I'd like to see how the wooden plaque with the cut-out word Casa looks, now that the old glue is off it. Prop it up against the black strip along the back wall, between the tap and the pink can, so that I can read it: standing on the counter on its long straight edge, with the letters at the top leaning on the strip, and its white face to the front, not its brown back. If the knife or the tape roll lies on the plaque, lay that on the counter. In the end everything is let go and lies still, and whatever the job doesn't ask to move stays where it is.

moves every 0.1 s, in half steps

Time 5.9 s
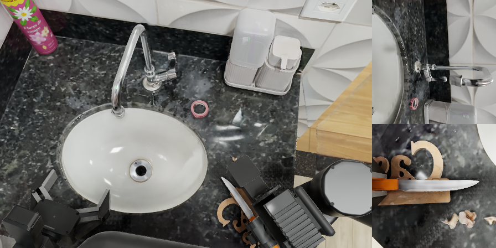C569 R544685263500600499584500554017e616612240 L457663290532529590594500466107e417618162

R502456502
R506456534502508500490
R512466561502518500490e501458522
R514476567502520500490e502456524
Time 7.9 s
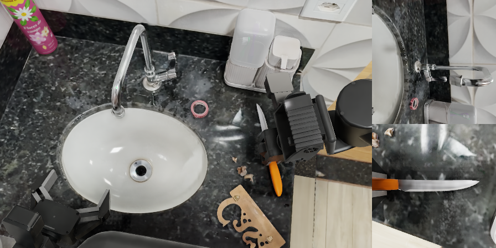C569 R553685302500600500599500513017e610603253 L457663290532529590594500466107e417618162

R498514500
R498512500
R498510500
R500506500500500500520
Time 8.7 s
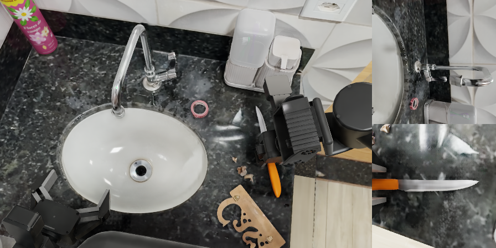C569 R553687302500600500599500513035e610604253 L457663290532529590594500466107e417618162

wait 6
R500482496
R500462494500498500500
R496466470500488502512
R492480444500480502512
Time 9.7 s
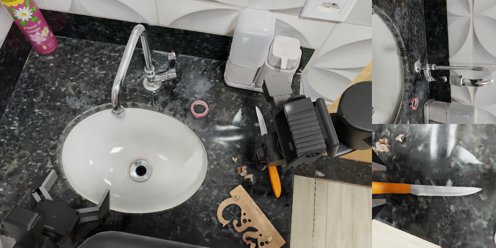C569 R552682297500600500598500518042e612602251 L457663290532529590594500466107e417618162

R492490438500480500508
R494496436500480500513
R492498430500478500511
R492500432500480500508
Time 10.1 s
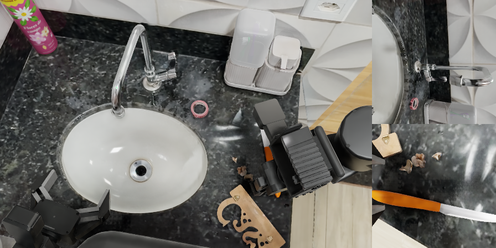C569 R550681286500600500595500531055e615602247 L457663290532529590594500466107e417618162

R492500432500478500513
R491500428498478500512
R492502432498480500508
R494502440500482500515
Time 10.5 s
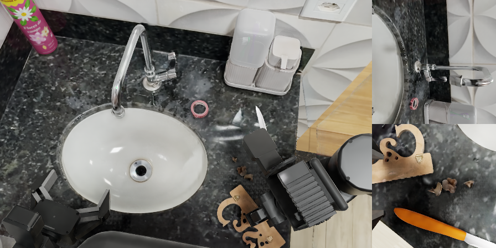C569 R548681272500600500589500546070e618602243 L457663290532529590594500466107e417618162

R495500448500484500514
R495500454498486500510e506492494
R496500464500488500500e504490498
R498498474502490500500
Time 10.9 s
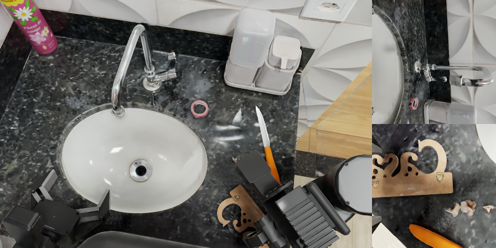C569 R547681263500600500584500554081e619602241 L457663290532529590594500466107e417618162

R499498482
R499504486500496500500
R499508486500496500500
R499508484498496500500
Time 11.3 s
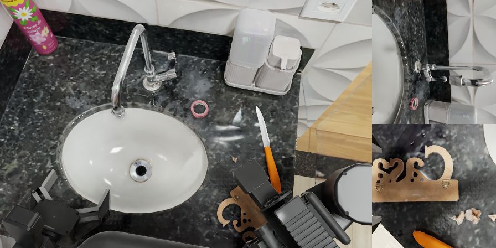C569 R546681260500600500583500556081e619602241 L457663290532529590594500466107e417618162

R499506484498496500500
R499508484500494500500
R499506486e500494504
R499504492e500492504
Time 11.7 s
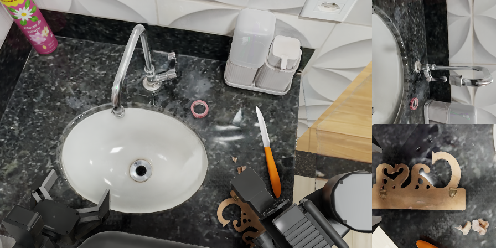C569 R546682258500600499581501559081e619602241 L457663290532529590594500466107e417618162

hold
hold
hold
R500510502
R500520502
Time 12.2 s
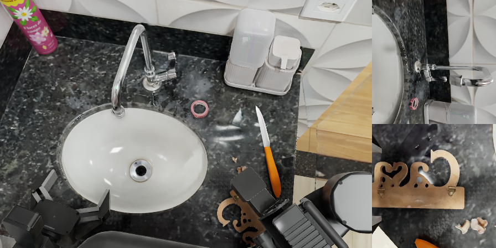C569 R546683258500600500581500559081e619602241 L457663290532529590594500466107e417618162

R500516498
R500516496
R498516498
R500518496
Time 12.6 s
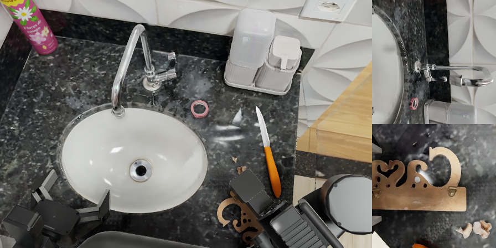C569 R546687258500600500581500559081e619604241 L457663290532529590594500466107e417618162

R500512498
R500512498
R500514498
R500510498
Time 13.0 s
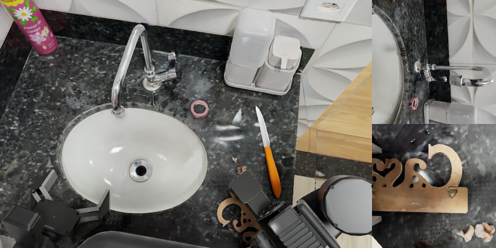C569 R546689258500600500581500559081e618605241 L457663290532529590594500466107e417618162

R500508498
R500508498
R500506498500500500477
R500502498500500500477
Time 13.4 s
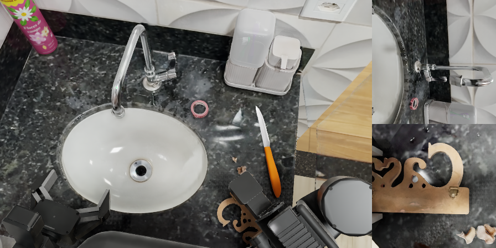C569 R546690258500600500581500559073e618605241 L457663290532529590594500466107e417618162

R500502498500500500483
R500502498500500500489
R500502498498500500489
R500500498498500500489
hold
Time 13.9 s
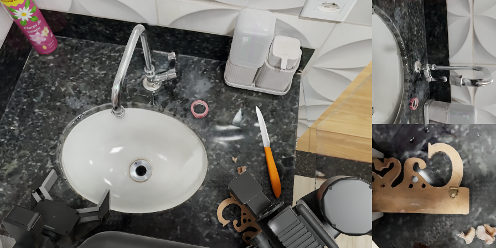C569 R546690258500600500581500559070e618605241 L457663290532529590594500466107e417618162

hold
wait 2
R500478500
R500454500
R479442509497502510490 Le455494517
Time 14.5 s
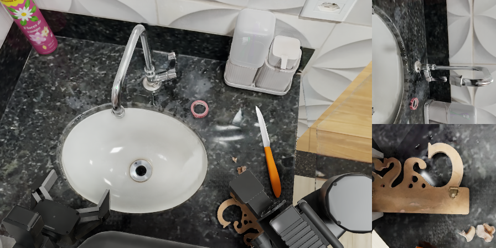C569 R545685257498600497581503559070e619603242 L456663290532529590594500467107e416618162

R455444515489502521490 Le441490524
R463460516491502519490 L506502498
R455472519491502521490
R441476516484504529490 Le461492519
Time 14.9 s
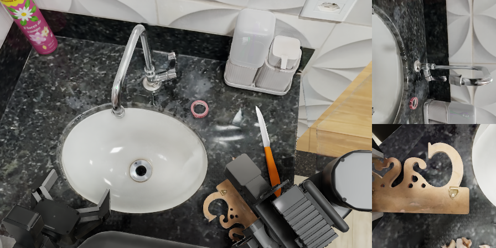C569 R535677259482598488580522556070e618601244 L457663290532529590594500467107e410617165

R461484515489502519490 Le451492523
R461484515489502519490 L504498498500510498490
R441478512482502529490 L502496500498516494490
R431474516480504531490 L500492504497526492471
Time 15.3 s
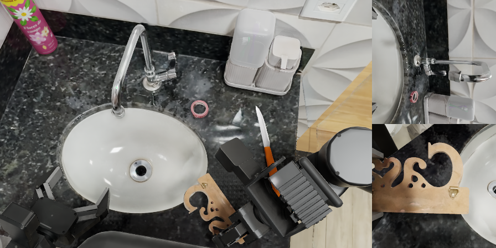C569 R524673261464591477575542551070e614603248 L458663290541529586591496458096e403616168

R433474516478504531490 L500490506499534490476
R433472514478502533490 L498486506503532486460
R433472516478502533490e469538520 L498484504505530482470
R433470516478504531490e465542520 L500482502511526477460
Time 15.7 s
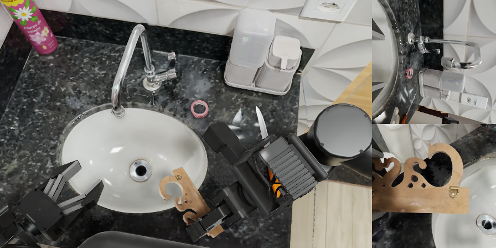C569 R511667264444575464563566541070e609608252 L459660289564520574576486437051e396615174

R431470516476504532490 L498480500514524475473
R433468514476502532490 L502482498519522477484
R439472514478502529490 L506484500521518481500
R461482511485502519490 L504490506513510487500
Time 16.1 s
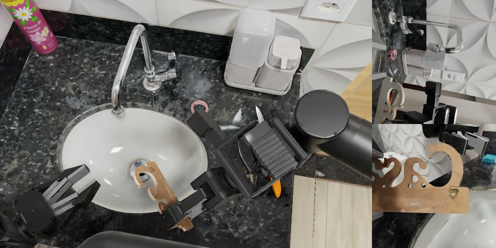C569 R498661266429555455547584527070e601615256 L461656286577500564563484424031e395621179

R468486508489502515490 L505490508514508493500
R466482508489502515490 L508488507516508493500
R468484506489500513490 L507490510514508493500
R474486506491500511490 L505490510512506495500
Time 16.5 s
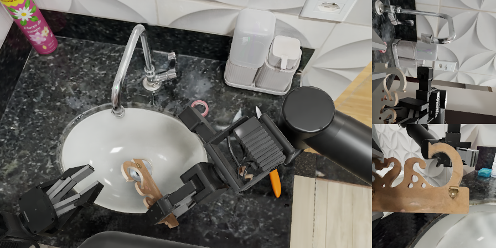C569 R492658267425544451539590520070e597618258 L463655286581491557556489418031e396626182

R480488505493502508490 L503492510508504497500
R484490505495502508490 L503494510506502498500
R486490505495500508490 L501494510506502498500
R486492503494500506490 L501494508508502497500
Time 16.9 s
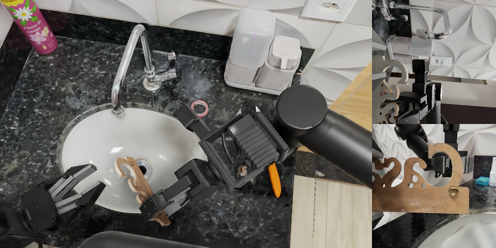C569 R489656268422537450534593516070e594620259 L464654286583487554553492416031e397628184

R486492503494500506490 L501494508508502497500
R486492503494500506490 L501494510506502498500
R490494505e497492508 L499494510
R496498502e502488506 L497496510
